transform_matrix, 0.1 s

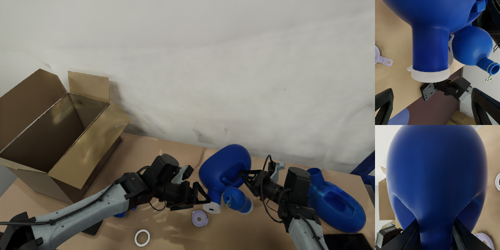R 320 -254 214, 69 64 -34, -10 -38 -92, 30. L 224 -84 215, -3 -80 -60, -14 -59 79, 87. Camera -42 -52 864, 69 0 -73, 0 -100 0
right matrix: 0.715 -0.103 0.692 0.320 -0.671 -0.381 0.637 -0.254 0.198 -0.919 -0.341 0.214; gripper: 0.030
left matrix: 0.989 -0.144 -0.033 0.224 -0.112 -0.592 -0.798 -0.084 0.095 0.793 -0.602 0.215; gripper: 0.087

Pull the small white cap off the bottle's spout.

right matrix: 0.715 -0.104 0.692 0.320 -0.671 -0.381 0.636 -0.254 0.197 -0.919 -0.342 0.214; gripper: 0.000
left matrix: 0.989 -0.144 -0.022 0.223 -0.106 -0.608 -0.787 -0.092 0.100 0.781 -0.616 0.208; gripper: 0.088
